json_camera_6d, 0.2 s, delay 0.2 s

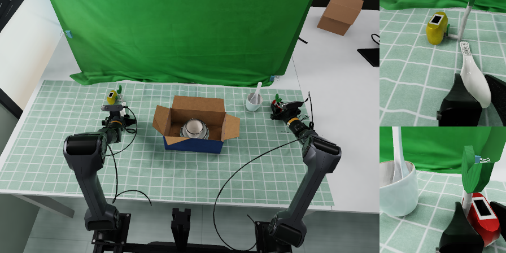R 430 -101 1140, -24 -62 75, 97 -19 15, 43. L -316 -46 1092, -9 -36 93, 100 -6 7, 37. Camera 938, 3 -52 -85
{"right": {"position": [0.430, -0.101, 1.140], "rotation": [-0.049, -0.764, -0.643, 0.970, -0.189, 0.151], "gripper": 0.043}, "left": {"position": [-0.316, -0.046, 1.092], "rotation": [-0.028, -0.932, -0.361, 0.996, -0.057, 0.070], "gripper": 0.037}}

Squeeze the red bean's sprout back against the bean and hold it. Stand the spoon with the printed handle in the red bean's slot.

{"right": {"position": [0.429, -0.120, 1.106], "rotation": [-0.054, -0.770, -0.636, 0.969, -0.195, 0.153], "gripper": 0.036}, "left": {"position": [-0.316, -0.046, 1.092], "rotation": [-0.028, -0.932, -0.361, 0.996, -0.057, 0.070], "gripper": 0.030}}
